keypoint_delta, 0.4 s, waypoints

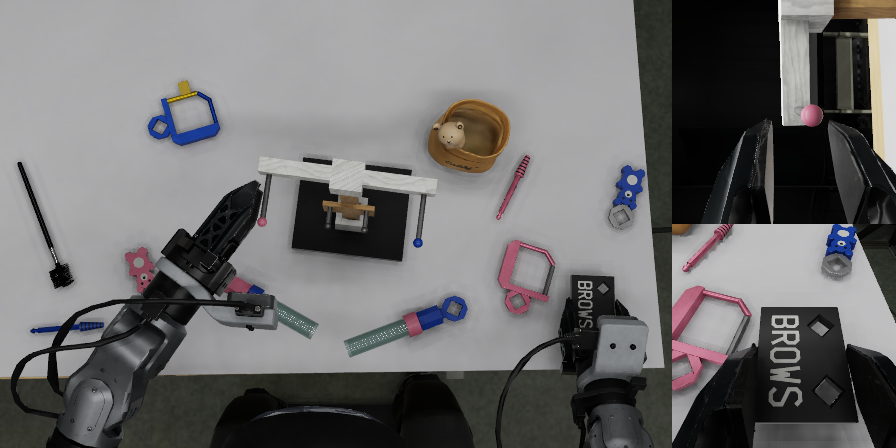R 289 993 88, 5 50 87, 100 -3 -4, 48. L -78 796 174, 59 1 81, 1 100 -2, 31. Camera 1028, 0 98 18, 100 0 0

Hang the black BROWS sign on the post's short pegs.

R441492484527435522435420532 L500500500500496500500505500
